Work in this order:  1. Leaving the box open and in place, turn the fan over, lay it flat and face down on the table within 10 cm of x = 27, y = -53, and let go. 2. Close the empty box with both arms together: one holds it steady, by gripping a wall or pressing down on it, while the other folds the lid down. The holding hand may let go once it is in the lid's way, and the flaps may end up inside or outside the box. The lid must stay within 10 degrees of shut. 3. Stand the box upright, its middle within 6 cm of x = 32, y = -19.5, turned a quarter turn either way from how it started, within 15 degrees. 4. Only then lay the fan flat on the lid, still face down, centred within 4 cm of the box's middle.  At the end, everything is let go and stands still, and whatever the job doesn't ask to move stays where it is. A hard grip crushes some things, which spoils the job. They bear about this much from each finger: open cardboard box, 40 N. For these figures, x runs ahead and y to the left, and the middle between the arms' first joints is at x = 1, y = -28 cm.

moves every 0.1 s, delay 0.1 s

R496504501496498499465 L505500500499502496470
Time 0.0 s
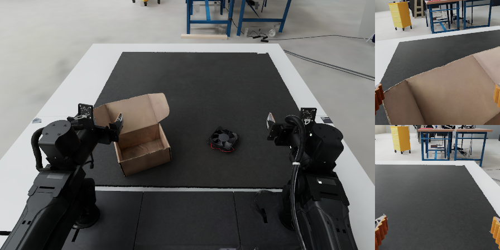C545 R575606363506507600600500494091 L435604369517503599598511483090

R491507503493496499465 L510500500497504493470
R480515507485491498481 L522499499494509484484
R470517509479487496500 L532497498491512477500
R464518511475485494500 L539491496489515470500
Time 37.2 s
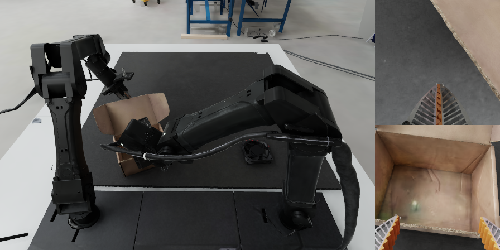C545 R466629353470567568590495544070 L443626410554583489482499402000

R485486507509507509500
R490486507508505508500
R492488505507504506500
R493490504506503505500
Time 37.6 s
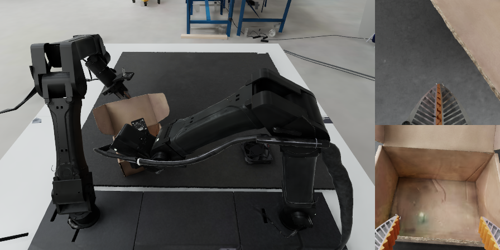C545 R464628354470563571591497540070 L443626410554583489482499402000

R493491503505503504500
R493491503505503504500
R494493502504502504500
R496495502503501503500
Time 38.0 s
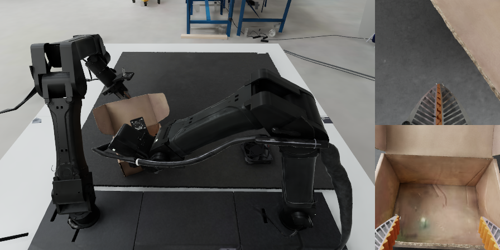C545 R463626354470560574592498539070 L443626410554583489482499402000

R499498501
hold
R501502500
R502503499
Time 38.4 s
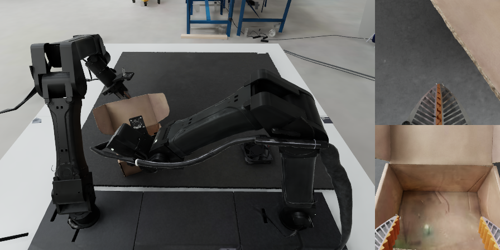C545 R462625355469558576593500538070 L443626410554583489482499402000

R502503499
R502503499
R502503499
R502503499
R502503499
R502503499
R501503499
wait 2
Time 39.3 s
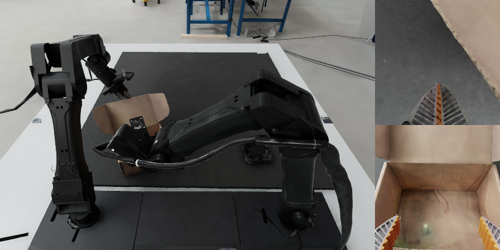C545 R463625355470558575593499538070 L443626410554583489482499402000

hold
R500505500 L500499500
R499509500
R498516500500501500500
R496520500 L501499500500501500500
R496521500
R496518501
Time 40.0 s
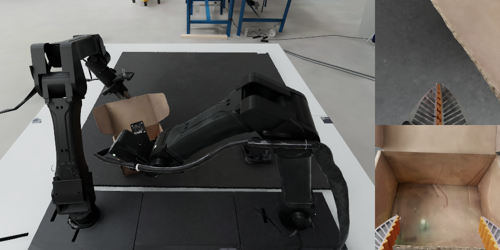C545 R463632354471560575592497538070 L443626410554583489482499402000

R496514501501502503500
R497515501
R499518500
R502522500
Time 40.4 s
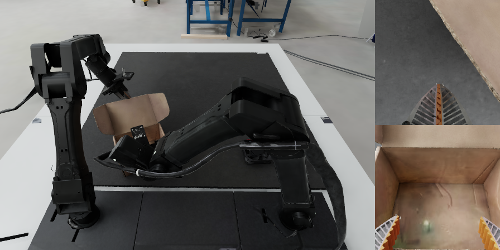C545 R461634355469556577593501537070 L443626410554583489482499402000

R504522499498500497500
R505523499498500496500
R506523498497499495500
R506523498496499495500
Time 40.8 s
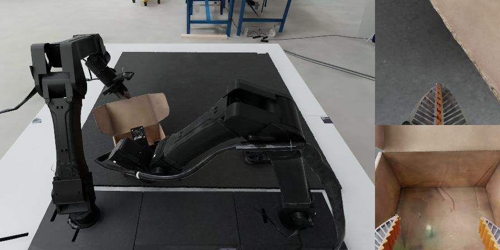C545 R460634355469554578594502535070 L443626410554583489482498402000

R507523497495499495500 L501499495
R507523497495499495500 L503498491
R506523497495499495500 L506490482
R506523497495499494500 L509478478
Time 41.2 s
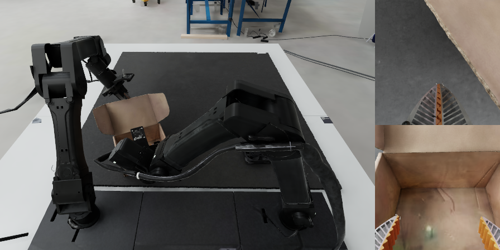C545 R460634355469553579594502535070 L443629407554583485482494402000

R506523497495499494500 L512462476505500500500
R506523497495499494500 L514453475507500500500
R506523497495499494500 L513461478505499500500
R506523497495499495500 L514468470
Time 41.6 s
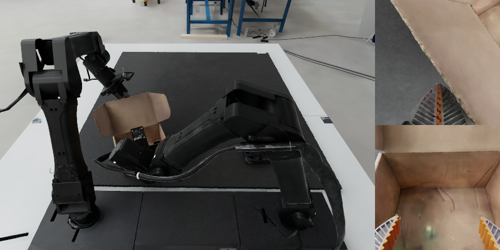C545 R460634355469553579594502535070 L446619401554584489480499402000

R506523497495499494500 L516473464
R506523497495499494500 L515478467
R506523497495499495500 L517481465
R506523497495499495500 L518486462
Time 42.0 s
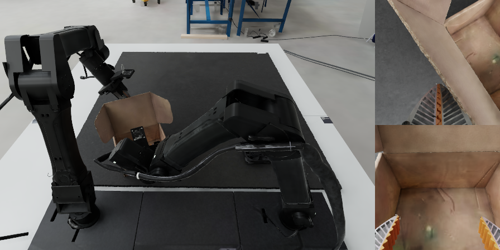C545 R460634355469553579594502535070 L449613392553584488481498402000

R507523497495499494500 L515489466
R506523497495499494500 L516493468503499499500
R506523497495499494500 L517498468504498499500
R506523497495499494500 L516501471504498499500
